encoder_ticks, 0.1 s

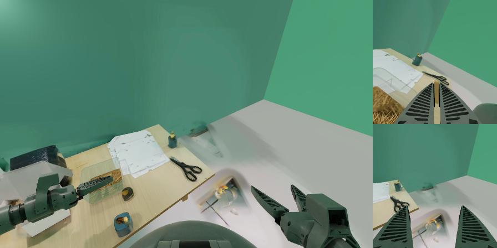R joints -129 2 8 -164 4 -18 5, 332 -258 262, 93 0 -38, 1 -100 2, 119. L joints 82 77 10 -78 -89 -14 -60, 437 346 174, 64 -74 -22, -61 -66 45, 11. Base. Camera 38 23 707, 84 0 -55, 0 -100 0
584,2075,2141,178,2096,1846,2109,119,2984,2928,2160,1157,1035,1889,1362,11,0,0,2048

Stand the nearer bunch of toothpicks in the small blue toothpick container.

584,2075,2141,178,2096,1846,2109,119,3147,2929,2055,1086,1066,1799,1446,7,0,0,2048
